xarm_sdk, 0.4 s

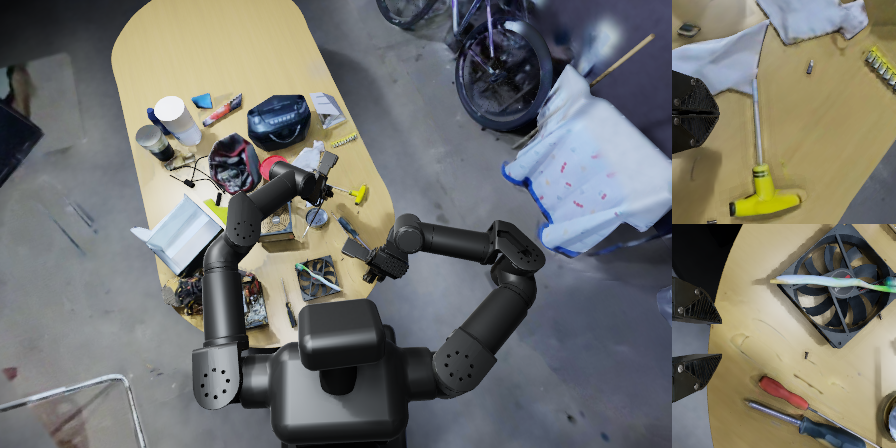R 285 -114 131, 6 13 -99, 88 -48 -1, 29. L 600 25 72, 32 -17 -93, -47 -88 0, 5. Camera 71 -3 1251, 32 0 -95, -3 -100 -1
right.set_servo_cartesian([284.9, -113.9, 130.6, -179.5, -8.3, 61.0])
right.set_gripper_position(230)
left.set_servo_cartesian([599.5, 25.1, 71.6, 179.8, -21.2, -27.7])
left.set_gripper_position(39)

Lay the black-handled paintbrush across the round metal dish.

right.set_servo_cartesian([284.8, -113.8, 130.5, -179.5, -8.3, 61.0])
right.set_gripper_position(234)
left.set_servo_cartesian([610.6, 20.7, 68.6, 179.7, -21.2, -28.7])
left.set_gripper_position(0)
